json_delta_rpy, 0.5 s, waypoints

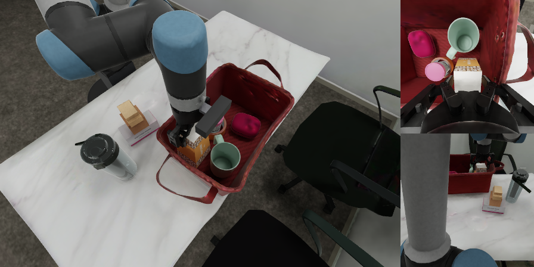R 596 -70 156, 1 0 -100, 11 -99 0, 73. Camera 770 -222 603, -31 33 -89, 74 67 -1

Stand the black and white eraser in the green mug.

{"arm": {"position": {"x": -4.8, "y": 5.7, "z": 77.9}, "rotation": {"roll": -0.9, "pitch": -3.4, "yaw": -2.3}}}
